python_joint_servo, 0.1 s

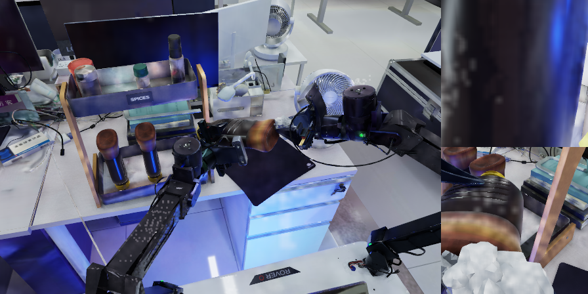R joints 44 62 79 -35 -3 0, 243 -58 386, 64 70 -33, 73 -68 -2, 44. L joints -31 62 49 14 15 71, 311 72 328, 69 -72 -1, -26 -24 -94, 56. Camera -286 236 867, 71 -17 -69, -24 -97 0
right.servo_j([0.763, 1.080, 1.387, -0.619, -0.058, 0.002])
right.gripper.move(0.044)
left.servo_j([-0.544, 1.079, 0.851, 0.244, 0.259, 1.241])
left.gripper.move(0.056)

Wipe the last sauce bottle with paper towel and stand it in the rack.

right.servo_j([0.810, 1.081, 1.381, -0.628, 0.003, 0.010])
right.gripper.move(0.000)
left.gripper.move(0.016)
